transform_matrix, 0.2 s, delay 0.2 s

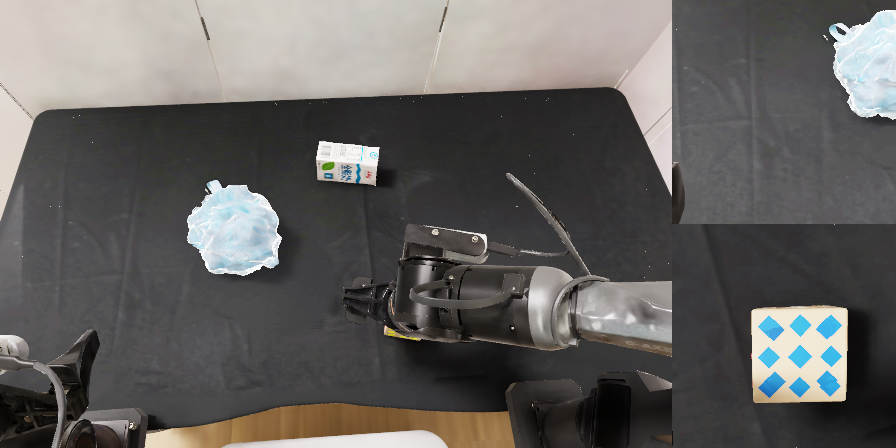R 152 -99 116, 24 -9 -97, -25 -97 2, 99. L 95 293 247, 79 -4 -61, -3 -100 2, 99. Camera -6 3 684, 45 -2 -89, -5 -100 0
right matrix: 0.939 -0.249 0.236 0.152 -0.236 -0.968 -0.085 -0.099 0.250 0.025 -0.968 0.116; gripper: 0.099
left matrix: 0.611 -0.033 0.791 0.095 -0.002 -0.999 -0.039 0.293 0.791 0.022 -0.611 0.247; gripper: 0.099

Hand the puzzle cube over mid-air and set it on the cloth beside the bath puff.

right matrix: 0.938 -0.254 0.236 0.167 -0.243 -0.967 -0.072 -0.106 0.247 0.011 -0.969 0.072
